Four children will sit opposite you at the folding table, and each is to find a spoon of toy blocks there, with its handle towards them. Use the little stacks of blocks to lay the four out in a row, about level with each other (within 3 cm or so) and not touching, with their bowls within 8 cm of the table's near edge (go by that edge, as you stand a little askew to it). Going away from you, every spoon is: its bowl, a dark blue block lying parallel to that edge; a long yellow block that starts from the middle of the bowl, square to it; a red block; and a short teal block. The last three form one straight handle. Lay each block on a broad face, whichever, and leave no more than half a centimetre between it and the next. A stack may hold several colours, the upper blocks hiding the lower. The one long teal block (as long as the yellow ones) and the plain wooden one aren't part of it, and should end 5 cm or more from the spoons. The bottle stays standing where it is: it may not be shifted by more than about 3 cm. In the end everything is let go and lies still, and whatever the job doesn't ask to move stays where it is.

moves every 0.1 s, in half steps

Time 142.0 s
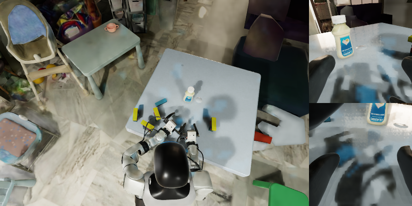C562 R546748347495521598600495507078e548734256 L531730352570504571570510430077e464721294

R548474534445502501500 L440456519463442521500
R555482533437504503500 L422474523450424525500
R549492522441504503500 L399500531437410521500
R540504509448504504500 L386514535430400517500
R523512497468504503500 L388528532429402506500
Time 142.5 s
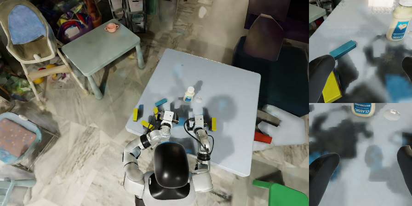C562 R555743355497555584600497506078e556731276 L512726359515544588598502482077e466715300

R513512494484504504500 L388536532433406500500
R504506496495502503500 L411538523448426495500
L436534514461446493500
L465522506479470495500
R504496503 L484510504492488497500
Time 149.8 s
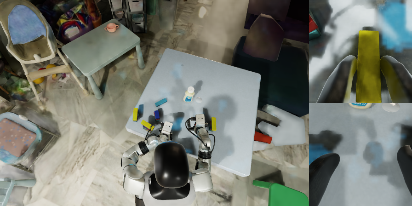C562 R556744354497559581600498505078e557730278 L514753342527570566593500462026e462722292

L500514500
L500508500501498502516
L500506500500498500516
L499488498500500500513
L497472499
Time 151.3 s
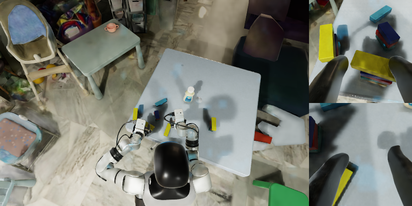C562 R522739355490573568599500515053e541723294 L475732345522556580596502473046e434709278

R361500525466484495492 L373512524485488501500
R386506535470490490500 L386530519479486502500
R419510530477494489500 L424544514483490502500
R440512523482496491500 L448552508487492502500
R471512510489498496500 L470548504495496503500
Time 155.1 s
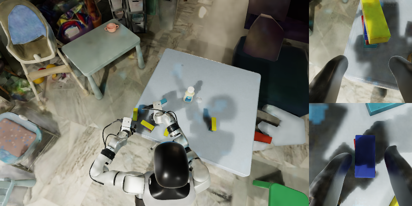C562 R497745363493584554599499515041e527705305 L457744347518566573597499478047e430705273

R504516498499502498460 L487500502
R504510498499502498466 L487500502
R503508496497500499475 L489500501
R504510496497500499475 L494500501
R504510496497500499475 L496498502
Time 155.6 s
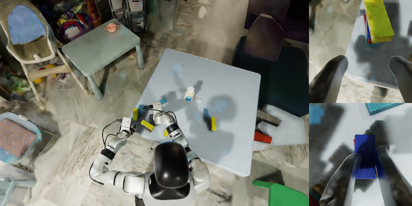C562 R497746363493584554599499514025e526705305 L456744347517566573598499478047e430705274

R504508496 L496498502
R504508496
R504508496 L496486502
R504508496 L496472502
R505496493497498499490 L508458516498494501500
R508482489498496501490 L520450530497488499500
R525476465498478501490 L531460545493482499500
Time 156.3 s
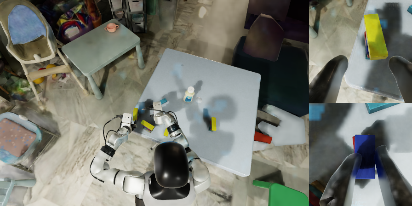C562 R499745362493585553599498517025e529706305 L458735352512565575599501483047e431704278

R539472444499460503490 L531482547487478500500
R559478417501436502490 L527500540485482501500
R566484400504420503490 L515508530486484503500
R567500379502408504490 L505510515490490503500
R555512360498400505490 L504506504494496501500
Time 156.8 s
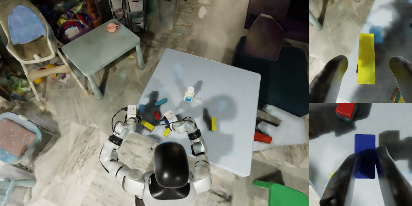C562 R516744343470585544580497560025e554714299 L462734360503570571600500495047e439705290

R545522363496404504490 L502504499
R551522383500414504490 L506498499
R532516417501436506490 L507498501e508512503
R516514438502452508490 L509496500e508512503
R499506471502474508490 L504494503
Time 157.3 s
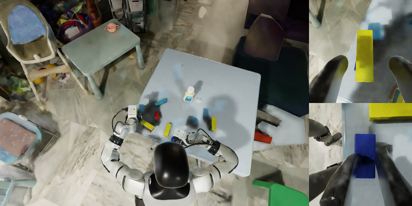C562 R525749321452585521539500592025e579703286 L463735359504571570600500495047e440706290

R504500496504490503490 L499492503
R500498504 L501496502
R505498506 L503496501
R504496509 L503496501
R506498508 L503496501
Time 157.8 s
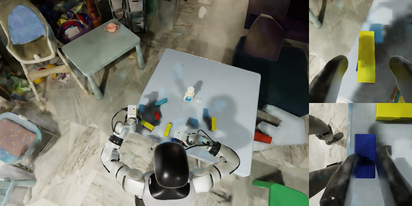C562 R525749320450585519535500594025e580702285 L462735360503571570600500495047e440706290

R506498508 L503498501
R506498508 L503498501
R506498508 L503498501
R506498508 L503498501
R506498508 L503498501
R506498508
R505498506
R504498504
R504500503
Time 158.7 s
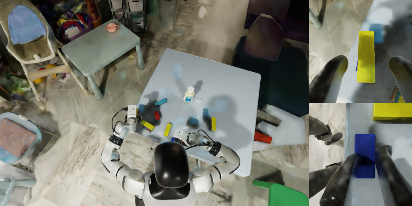C562 R525749320450584520536499593025e580702285 L462735360504571570600500495047e440707290

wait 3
R501504502 L500508500
R501510502 L500518500
R498516501 L498530501
R496522497 L498540501501500502500
R496520497 L497540499
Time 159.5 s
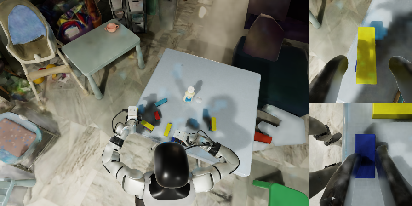C562 R525751321450584520537499593025e580703284 L462739360504570571600500495047e440708289

R499518498 L497536499
R499514498 L497522499501498502460
R499510498 L497514499500498500460
R499506498498500501517 L499508498500500500466
R499504498498500501517 L498506496498500501474
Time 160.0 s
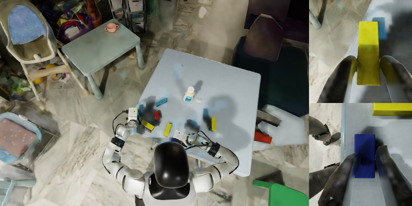C562 R525753321451584521537499593033e580704284 L462742360503570572600500495026e440710288

R500490500498502501514 L498506496498500501474
R504478503499506503500 L498506496498500501474
R519460520502528504500 L501488497
R535448538505550506500 L503468496
R560446553505574511500 L530446496497504499490
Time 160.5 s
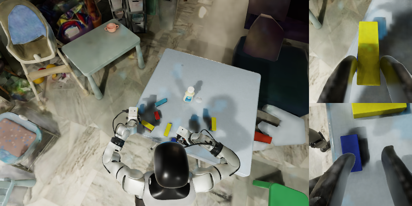C562 R530747326454583532556498583041e581704282 L463739360503570572600501495026e441709290

R579444563508588512500 L553434498497506499490
R600446570513596512500 L588448492497512499490
R611448570515596512500 L611466485497516499490
R624456561519588511506 L632494474497518499490
R628458554521578510506 L643514464496520502490
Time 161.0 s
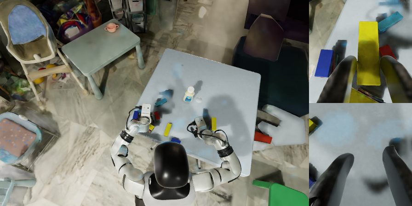C562 R555738340483576563596498528045e583706276 L486730358512570571599499484026e451709297

R630464540521562507500 L646534451497520504490e588546514
R630466531522550504500 L644542443500520504490e590548502
R622472519520536499500 L632552434502518504490
R609474512519524497500 L619560429503516505490
R580478507514514497500 L606562426502516504490
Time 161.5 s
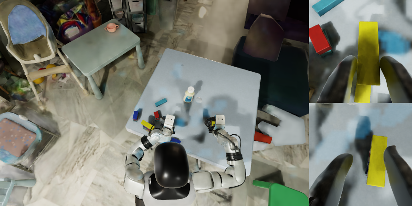C562 R581734344503567574600499497046e585705269 L518740344523571567595498470026e469719297

R558482504511506499500 L594558428502516504490
R530486505506502499500 L566548444502512504490
R517492503 L547540456504510503490
R505496502 L525524474504506503490
R503494501 L514512484
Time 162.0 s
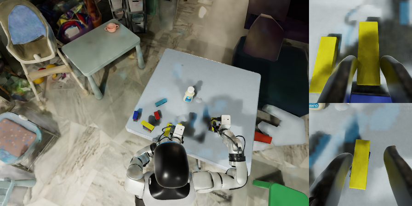C562 R586732345505565576600499495046e585704267 L529748336525570567593501464026e476723292

R503494501 L510504488
R502496499 L508504489
R500496500 L508504489
L508504489
L508504489
L508504489
L507504492
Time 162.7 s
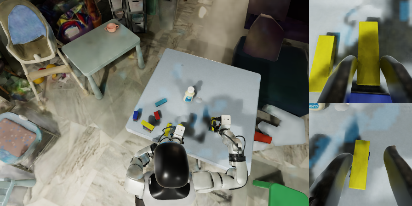C562 R586732345505564576600499495046e585704267 L529748335525570567593501463026e476723292

L504502496
L503500496
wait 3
L503506496
L504512496497502499490
L502518495
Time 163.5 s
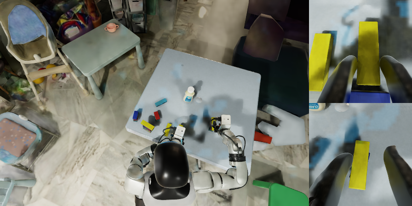C562 R586732345505564577600499495046e585704267 L530749334527570566593500462026e476724291

L497524495
L495524494
L491520496
L491514496
L494510496
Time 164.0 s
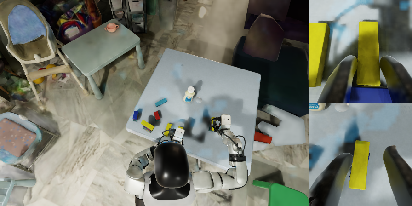C562 R586732345505564577600499495046e585704267 L530753332527570566593500462026e475725290

L496506497
L496506497
L496506497499500503516
L497504499499500503516
L496492500499500503513
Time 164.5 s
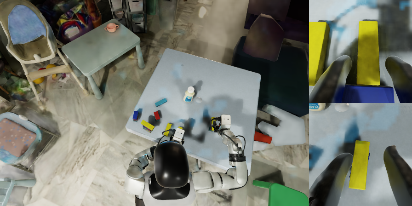C562 R586732345505564577600499495046e585704267 L529753332527570566593500462039e475725290

L496478500
L476452510505498497500
L455434522513494494500
L422422537519492493500
L402418545521490492500
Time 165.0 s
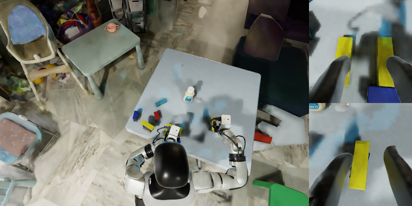C562 R586732345505564577600499495046e585704267 L519742337525564572594502466040e467723291

L374424557519486493500
L365432561513484491500
L353452565504482494507
L350466566496482496507
L355488564484482499500
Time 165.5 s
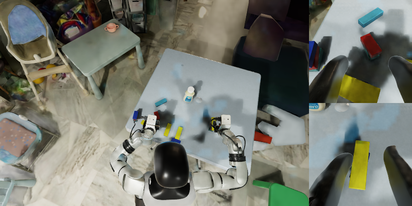C562 R586732345505564577600499495046e585704267 L487732350516560578598502478046e447715290

L358504565476480501500
L376516556471482501500
L386522549469484500500
L420524531476488501500
L441524521483490502500
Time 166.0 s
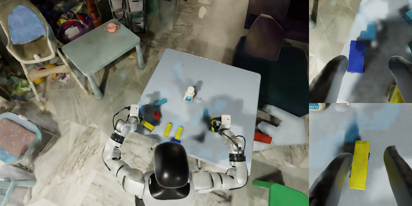C562 R586732345505564577600499495046e585704267 L465737360509575566599500487046e441705292

L467516510492494502500
L479502506
L487492504
L489490505
L489490505
L489490505
L489490505
L489490505
L489490505
L489490505
L489490505
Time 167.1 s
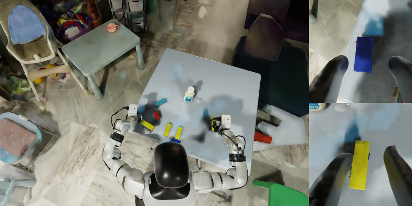C562 R586732345505564577600499495046e585704267 L463739360507577563599500488046e441705293

L491490504
L493492504
L496494502
L496494502
L496494502
L496496502
L496496502
L497496504
L497496504
L496496502
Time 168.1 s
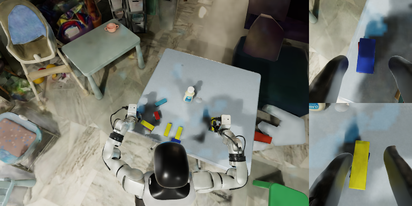C562 R586732345505564577600499495046e585704267 L462739361507577564599501489046e441705293

L498496501
L498496501
L498496501
L498496501
L498506501502502499500
L499514503502504499500
L496528502502506499500
L496538500500510500500
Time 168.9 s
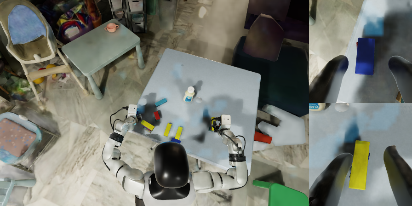C562 R586732345505564577600499495046e585704267 L463742361510576564599500485046e441705292

L494538501500510500500
L492532502501508502500
L494520501501502502460
L496510500501500502460
L497504499500500500467
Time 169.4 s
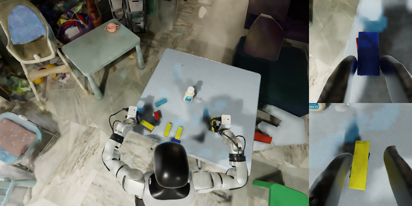C562 R586732345505564577600499495046e585704267 L462746361512576564598500481026e441706291

L499504498500500500474
L497504499500500500475
L497504499498498501475
L497504499
L498504496
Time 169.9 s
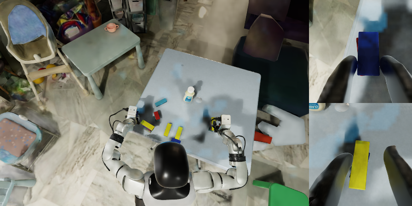C562 R586732345505564577600499495046e585704267 L462746361512576564598500481026e441706291

L501502497
hold
L503486496499502498490
L504468496497504499490
L526442494499514498490
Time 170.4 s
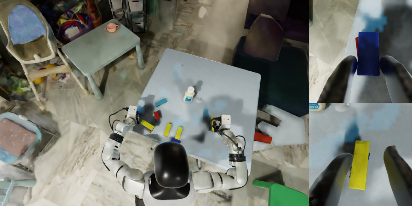C562 R586732345505564577600499495046e585704267 L463743361513577563598501480026e441705292

L543424492502522499490
L575426480499540498490
L595434470497552499490
L615456458497566499490
L628480447496574502490
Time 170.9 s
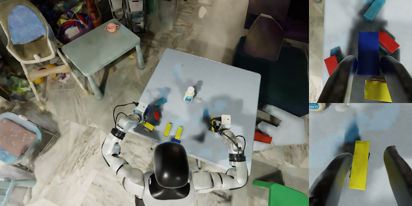C562 R586732345505564577600499495046e585704267 L483728357535576555584500446026e443697297

L639502437498584501490
L641516429499588503490
L641530420501590502490
L638538415501592502490
L628548411501590502490
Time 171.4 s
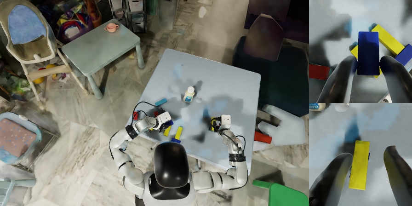C562 R586732345505564577600499495046e585704267 L516732339562576519531499405025e453697303

L620554409503586501490
L604556412503578501490
L592556416503572501490
L572552430503560501490
L557548440503550501490
